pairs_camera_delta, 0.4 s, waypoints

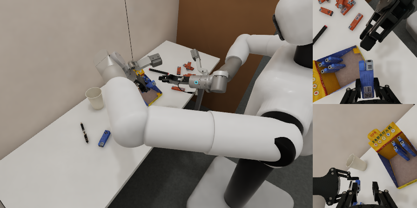R 31 -118 835, -87 -11 47, 46 15 88, 29. L -46 -83 840, 41 20 89, 40 84 -37, 25. Camera 750, -1 -67 -74

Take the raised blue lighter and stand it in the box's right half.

R: position x=+4 y=-1 z=-10 rotation rx=-0.5 ry=-0.8 rz=+1.4 grip=+1 | L: position x=+6 y=-14 z=+1 rotation rx=-0.2 ry=+0.5 rz=-1.7 grip=-25
